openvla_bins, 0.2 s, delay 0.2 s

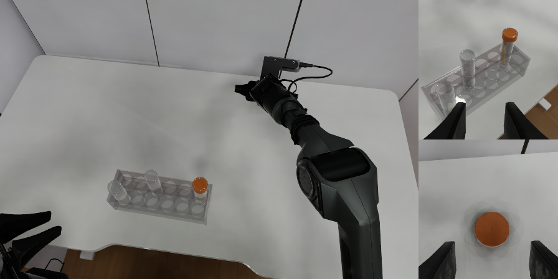R 161 -133 863, 15 -13 98, 98 18 -13, 51. L -254 135 471, 65 -23 72, 66 64 -39, 25. Camera 749, 0 -50 -87

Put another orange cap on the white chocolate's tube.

128 128 128 128 128 128 133 128 128 128 128 128 128 67
